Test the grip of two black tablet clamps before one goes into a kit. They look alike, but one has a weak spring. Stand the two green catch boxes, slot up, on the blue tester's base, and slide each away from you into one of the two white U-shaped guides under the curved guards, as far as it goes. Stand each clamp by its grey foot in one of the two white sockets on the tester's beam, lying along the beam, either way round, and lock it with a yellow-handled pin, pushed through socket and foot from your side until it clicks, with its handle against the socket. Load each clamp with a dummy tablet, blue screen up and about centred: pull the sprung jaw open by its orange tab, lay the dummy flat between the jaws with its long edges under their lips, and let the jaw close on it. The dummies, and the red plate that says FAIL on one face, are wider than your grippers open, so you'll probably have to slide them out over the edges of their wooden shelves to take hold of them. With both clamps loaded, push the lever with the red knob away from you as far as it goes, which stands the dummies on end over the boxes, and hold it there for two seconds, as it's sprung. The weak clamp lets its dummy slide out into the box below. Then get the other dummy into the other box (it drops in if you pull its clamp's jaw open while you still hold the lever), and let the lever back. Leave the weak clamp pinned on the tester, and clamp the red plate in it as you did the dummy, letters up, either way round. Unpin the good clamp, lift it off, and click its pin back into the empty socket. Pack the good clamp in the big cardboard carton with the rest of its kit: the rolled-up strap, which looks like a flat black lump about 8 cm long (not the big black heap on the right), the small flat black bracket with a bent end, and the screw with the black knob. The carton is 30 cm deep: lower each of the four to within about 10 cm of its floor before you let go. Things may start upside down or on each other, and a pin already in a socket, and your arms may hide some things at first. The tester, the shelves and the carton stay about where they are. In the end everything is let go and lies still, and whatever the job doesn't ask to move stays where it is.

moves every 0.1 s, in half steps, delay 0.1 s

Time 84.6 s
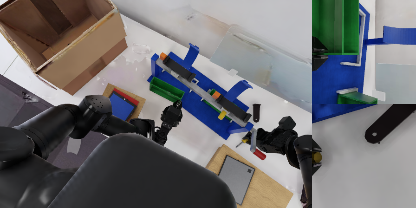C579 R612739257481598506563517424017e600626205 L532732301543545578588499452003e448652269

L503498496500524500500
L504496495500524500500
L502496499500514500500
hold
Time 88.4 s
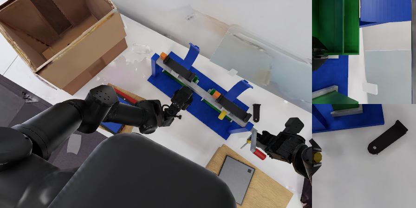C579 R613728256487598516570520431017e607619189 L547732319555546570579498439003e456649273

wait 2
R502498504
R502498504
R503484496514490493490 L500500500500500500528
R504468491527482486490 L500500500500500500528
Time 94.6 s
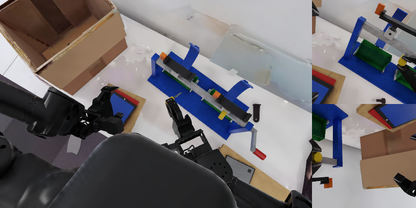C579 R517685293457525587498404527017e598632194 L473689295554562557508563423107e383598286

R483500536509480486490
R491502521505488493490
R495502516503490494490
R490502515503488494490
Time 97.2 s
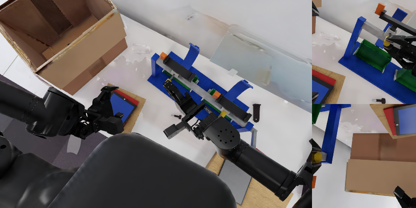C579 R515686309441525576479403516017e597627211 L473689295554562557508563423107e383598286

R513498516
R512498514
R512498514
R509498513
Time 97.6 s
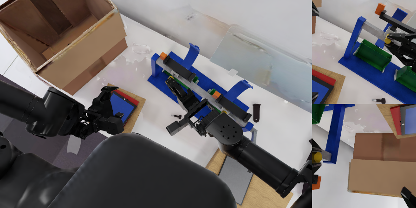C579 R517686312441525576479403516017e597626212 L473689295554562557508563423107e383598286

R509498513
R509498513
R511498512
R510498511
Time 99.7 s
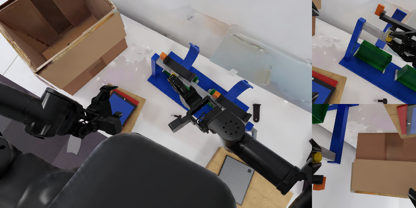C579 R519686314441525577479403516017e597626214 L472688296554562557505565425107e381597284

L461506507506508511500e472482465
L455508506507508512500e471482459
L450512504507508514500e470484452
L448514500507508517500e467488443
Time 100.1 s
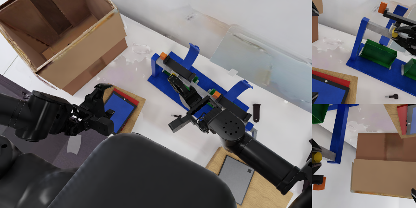C579 R519686314441525577479403516017e597626214 L464689297554563556494569428107e376593276

L452512498505508518500e469494433
L456512494504506516500e472498429
L459514488505506518500e475504427
L464516483505504518500e480512424
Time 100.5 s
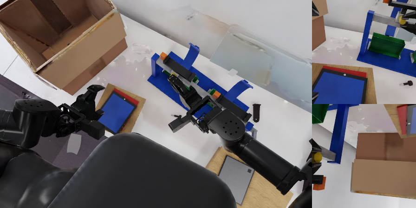C579 R519686314441525577479403516017e597626214 L455691296550567555480571432107e370592263

L473516478501502515500e486518422
L480518475500502513500e491524423
L490516476500500513500e496530425
L499514473499500512500e503536428
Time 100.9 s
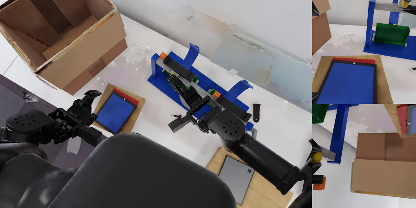C579 R519686314441525577479403516017e597626214 L451694292544571555470569435107e367596247

L509510475500500509500e507538435
L515510476500500509500e512540442
L518508479499498507500e515540447
L520506483500498504500e515536456
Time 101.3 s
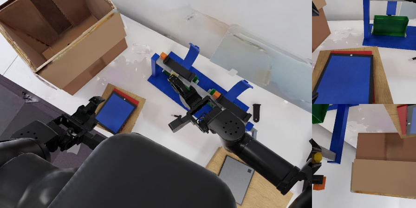C579 R519686314441525577479403516017e597626214 L453696287539574555464567436107e368603234

L522504486500498504500e515532465
L519502488e515528472
L514500493e511520478
L507500496e507512487
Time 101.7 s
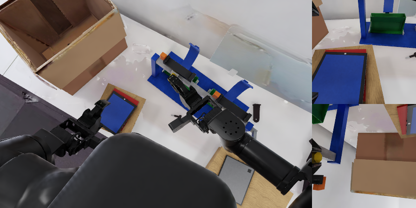C579 R519686314441525577479403516017e597626214 L457696284537575555463567435107e371609227

L503502496e503506496
hold
hold
hold
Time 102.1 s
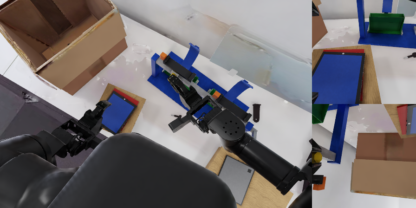C579 R519686314441525577479403516017e597626214 L458696283537575555463566435107e372610225

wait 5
R500500500499498498517 L493526488499498503500
R500500500499498498517 L487554475498496505500
R500500500500500500514 L488556473497496504500
R474506468 L490552473497496504500
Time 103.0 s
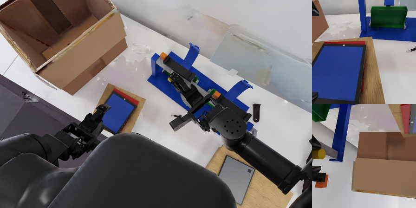C579 R521685316441525577479403515032e597625213 L455704280534576556462565434107e374613222

R455504445495500503500 L490558472497496504500
R448506437493498504500 L490554473496496502500
R464486458484498508500 L490556472496496502500
R479466477473502512500 L490562469497496504500
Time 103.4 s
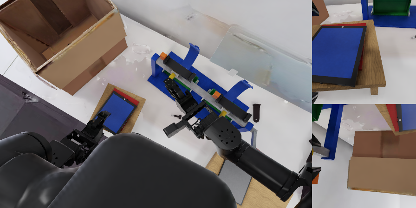C579 R515683309442526577481404518032e598626210 L453714276531577556463564433107e377617219

R487456493477502512500 L491556471496496505500
R490458503478504514500 L497526486
R495460507470508516500e505496493 L501506497
R498460513468512517500e502500495
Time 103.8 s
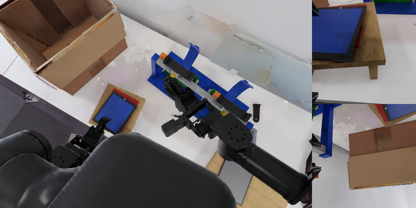C579 R514675309442535574491408537032e601623209 L452722272528579555463562431107e380621216

R498466513468514517500
R496474509467514515500
R494474510468514517500
R493476513470514516500
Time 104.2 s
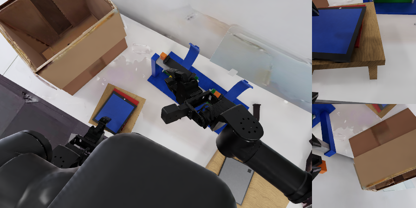C579 R516668313446546571507419558032e601622210 L452722272528579555463562431107e380621216

R493478513469514514500
R493480513469514514500
R493478513470514516500
R493482513470514516500
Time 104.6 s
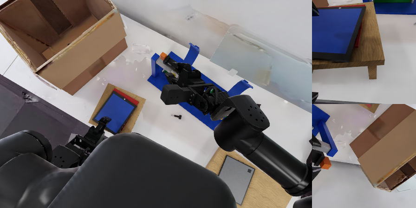C579 R517664316450557565523436573032e599623214 L452722272528579555463562431107e380621216

R494482514469514514500e475514529
R494482514469516514500e471514531
R494482514468516517500
R494484514467516515500
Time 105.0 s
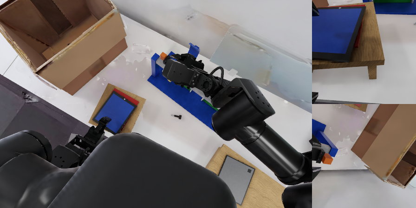C579 R518660320451566557539457582032e595624220 L452722272528579555463562431107e380621216

R498482517469516514500
R494482514473514514500
R496488514477512512500
R493492508481508510500
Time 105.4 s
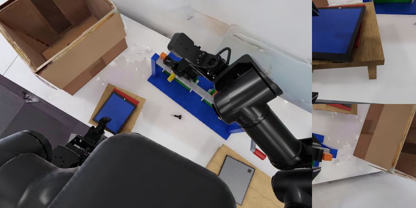C579 R519657323451573549552480583032e590623228 L452722272528579555463562431107e380621216

R493496504489504506500
R492498502490504503500
R492498502485504506500
R493494504484506508500
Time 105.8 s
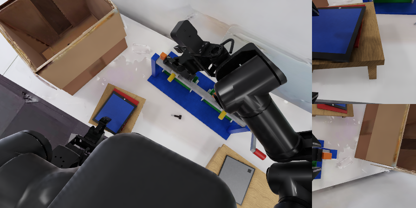C579 R519656325451575544557490581032e586622232 L452722272528579555463562431107e380621216

R497494506486508507500
R493498504489504506500
R491500500
R491504496
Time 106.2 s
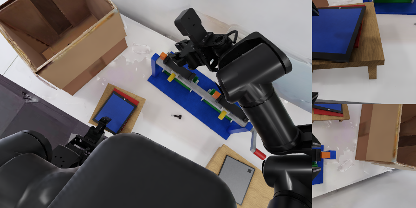C579 R520654327450577541562499579032e584621236 L452722272528579555463562431107e380621216

R490504494
R490504494
R490506494
R490506494
R490504494
R491504496
R491506496
R490506494
R490506494
R490506494
R490506494
R490506494 L503512505
R491504496 L507524512
R494502497 L508528516498500501500
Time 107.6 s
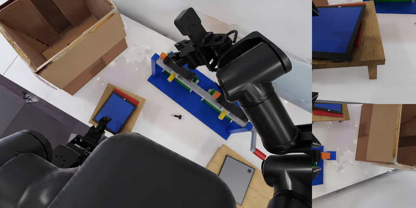C579 R519654326450577540561499579032e584621236 L452724272528579555463562431107e381622216

L507528514
L505518509499500498486
L503510501500500500486
L501504497500500500479
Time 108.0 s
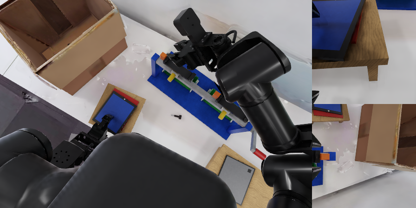C579 R519654326449577540561499579032e583621236 L453728275528579554463561430100e383626217

L498500496500500500487
L485502476498500501492
L472506456496500502495
L463508443
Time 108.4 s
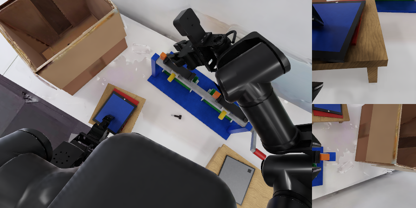C579 R519654326449577540561499579032e583621236 L453727274529578556464563431085e382625216

L462508441
L460508442
L461508444
L472508460
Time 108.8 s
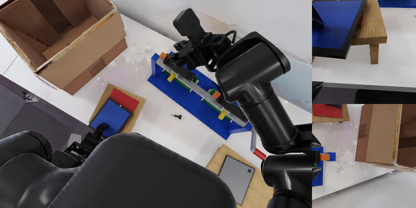C579 R519654326449577540561500579032e583621236 L447727265529578556464563431084e380619213

L487494480496500502508
L493482490498500501508
L496480497512502493496
L499484503527504488494
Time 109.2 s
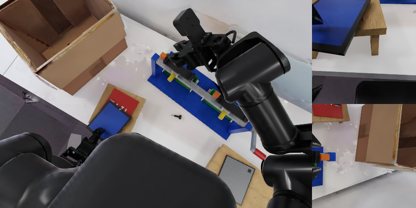C579 R519654326449577540561500579032e583621236 L445725261530577556465563431089e379616212

L495492498529504487487
L496492497527504486491
L496494497527504486486
L498494501528504485490
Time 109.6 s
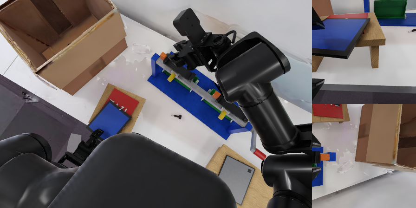C579 R519654326449577540561500579032e583621236 L445722262539559570471580448076e381617209

L500496504527504483484
L500496504527504483489
L502496504530502484483
L504498503530502484488
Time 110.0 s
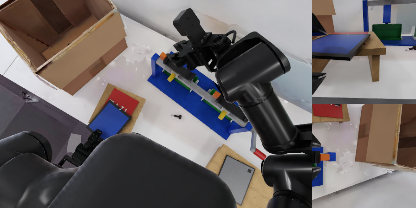C579 R519654326449577540561500579032e583621236 L445720263547537580481593468058e384622208

L504498503527504483483
L502498504527506483488
L504498503527504483482
L504498503527504483487
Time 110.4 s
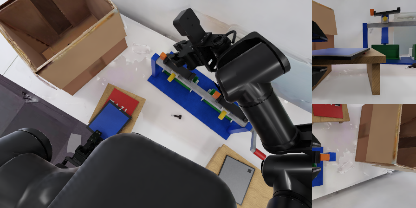C579 R519654326449577540561500579032e583621236 L445718264552512584494599490038e390629209

L504502500516504492492
L503506501
L504500498
hold
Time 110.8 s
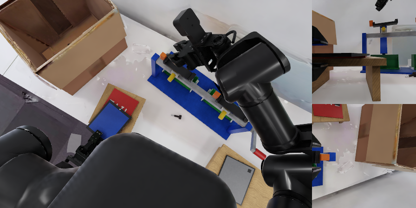C579 R519654326449577540561500579032e583621236 L445718264554501584499600499028e394635210

hold
hold
hold
hold
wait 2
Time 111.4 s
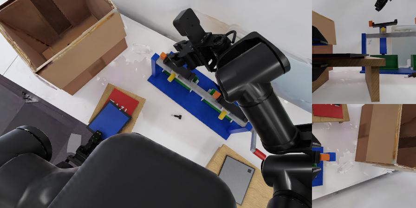C579 R519654326449577540561500579032e583621236 L446718264554501584499600500028e394635210

hold
L500500500500500500471
L500500500500500500471
L500500500500500500484
hold
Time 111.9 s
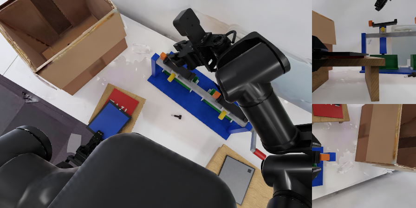C579 R519654326449577540561500579032e583621236 L446718264554501584499600499005e393634210

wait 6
L503456501499502498496
L506412503
L529404512500516491496
L552416522497528486496
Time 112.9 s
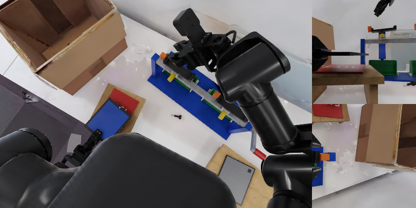C579 R519654326449577540561500579032e583621236 L448707265557501582501600499005e387627210

L562424533497534486496
L566426531499534485496
L568428534499532485496
L572428539499532485496
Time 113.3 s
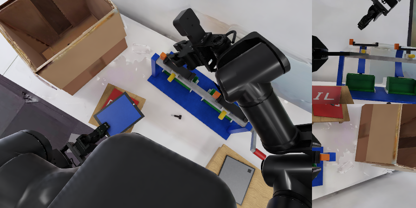C579 R519654326449577539561500579032e583621236 L461692270574496567510599495005e378620221

L579428542500528487496
L582430545501524488496
L573444540500516491496
L563456537502508495496
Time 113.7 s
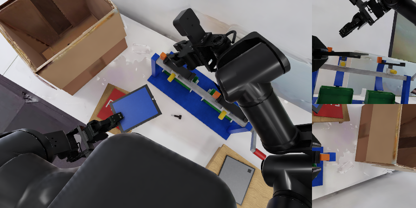C579 R519654326449577539561500579032e583621236 L476679278585491552517598491005e375619233

L558462533500506496496
L536474522
L538478521501500497496
L553478527501496502496
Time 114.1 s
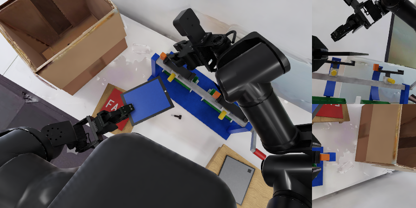C579 R519654326449577539561500579032e583621236 L486673284586489549518598490005e377623236

L563468534502494499496
L541478521
L539484522503492501496
L554490530501486506496
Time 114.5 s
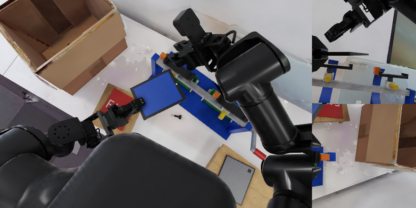C579 R519654326449577539561500579032e583621236 L496670289585490552517598491005e381628234

L565480533502482504496
L540484520503490501496
L541490521502484504496
L554500533501476511496
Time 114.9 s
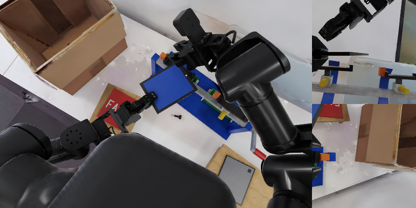C579 R519654326449577539561500579032e583621236 L505668294579493560513599494005e389637229

L549494524500480504496
L542498523503480505496
L542504523503478510496
L542500519501480506496
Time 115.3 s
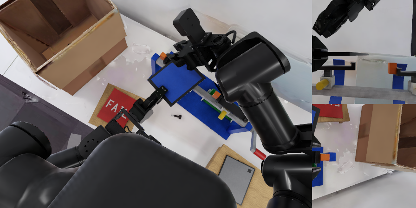C579 R519654326449577539561500579032e583621236 L514669300569497572506600498005e402645223

L524500512499488503496
L521502509499490503496
L520502512502490504496
L523500510502490504496e531516515
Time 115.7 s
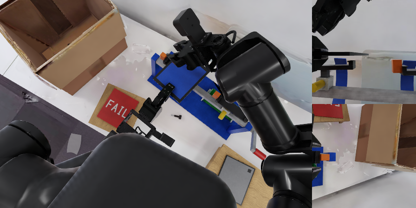C579 R519654326449577539561500579032e583621236 L519669302561499579503600498005e412650220

L516500509500492504496e523514522
L521498505501496502496
L514500506501494502496
L513500507501494502496
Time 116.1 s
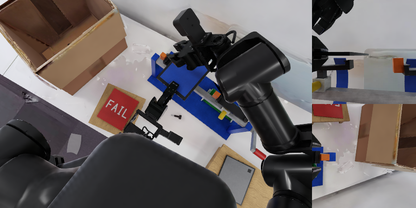C579 R519654326449577539561500579032e583621236 L522669304557500582501600499005e417653222

L513500507501494502496e517510523
L512500505e511510530
L512498501
L504500500
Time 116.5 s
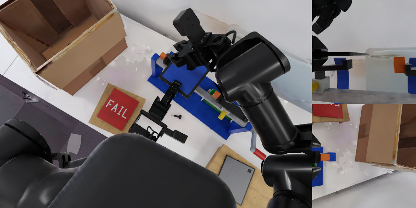C579 R519654326449577539561500579032e583621236 L524669305554500584500600500005e420654224

hold
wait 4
R490526507
R478552514
R473568514
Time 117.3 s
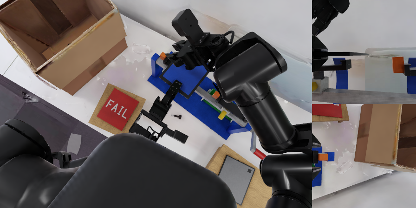C579 R517657327449576540561499579032e582622236 L525669305554501584500600500005e420654224

R473566514
R474558516
R477552517500498500500
R480542517e483500511
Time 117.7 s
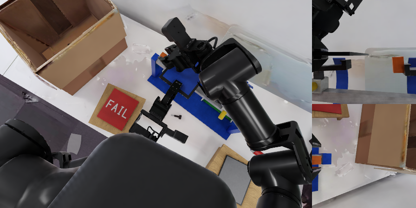C579 R511669330449576539560500580032e577626237 L525669305554501584500600500005e420654224

R482536514
R491518509
R500504504
R504500503499502498476
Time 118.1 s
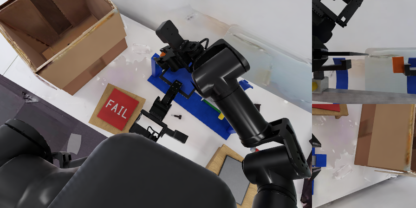C579 R508675332448576539560500580032e574627239 L525669305554501584500600500005e420654224

R504500503499502498476
R502498504500500500484
R498498501500500500493
R498500501500500500493
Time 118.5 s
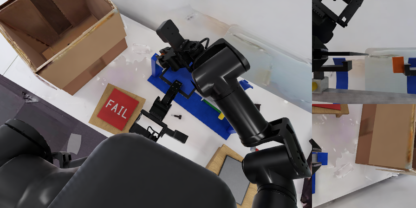C579 R509675333449577539560500580016e574626239 L525669305554501584500600500005e420654224

R498498501500500500493
R489498508
R479500516
R475500518
R481500515
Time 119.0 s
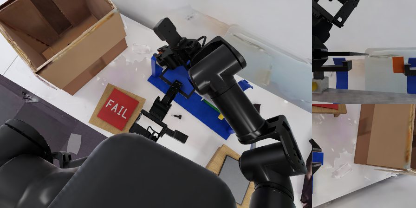C579 R506675335449577539561500580016e571626241 L525669305554501584500600500005e420654224

R484500513
R490500507e501486511
R492500506e505484509
R494500506
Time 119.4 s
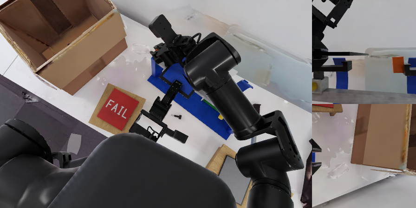C579 R503675337449577539561500579016e569624243 L525669305554501584500600500005e420654224

R490500507
R489500508
R489500508
R492500506
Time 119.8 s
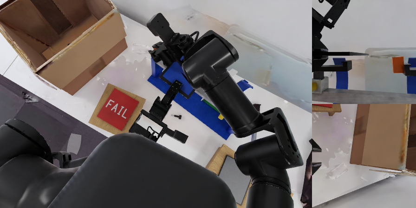C579 R502676338449577539561500579016e568623244 L525669305554501584500600500005e420654224

R495498503e505490504
R494496501e506490503
R493496499
R494496501
